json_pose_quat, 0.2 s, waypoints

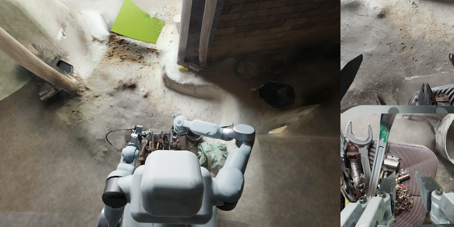R 363 -39 168, 0 3 -100, 19 -98 -3, 27. L 411 214 231, 79 -11 -60, -15 -99 -1, 101. Camera 27 7 1533, 35 1 -94, 4 -100 0
{"right": {"position": [0.363, -0.039, 0.168], "rotation": [0.014, -0.996, -0.094, -0.001], "gripper": 0.027}, "left": {"position": [0.411, 0.214, 0.231], "rotation": [0.028, 0.893, -0.067, 0.445], "gripper": 0.101}}

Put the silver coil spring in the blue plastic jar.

{"right": {"position": [0.334, -0.026, 0.167], "rotation": [0.005, -0.988, -0.154, -0.001], "gripper": 0.028}}
